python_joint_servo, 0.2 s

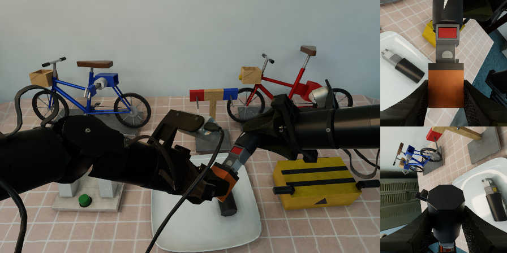R joints 11 78 -47 68 41 -13, 308 -96 220, 44 71 -55, -12 -56 -82, 36. L joints -35 82 -50 -64 35 50, 230 -14 187, 18 -74 -65, -69 -56 45, 39. Camera 15 16 541, 70 1 -72, 0 -100 -2
right.servo_j([0.200, 1.355, -0.828, 1.191, 0.718, -0.233])
right.gripper.move(0.036)
left.servo_j([-0.617, 1.436, -0.879, -1.124, 0.617, 0.869])
left.gripper.move(0.039)

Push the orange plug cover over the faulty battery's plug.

right.servo_j([0.204, 1.350, -0.824, 1.194, 0.716, -0.229])
right.gripper.move(0.000)
left.servo_j([-0.608, 1.473, -0.928, -1.133, 0.647, 0.867])
left.gripper.move(0.000)
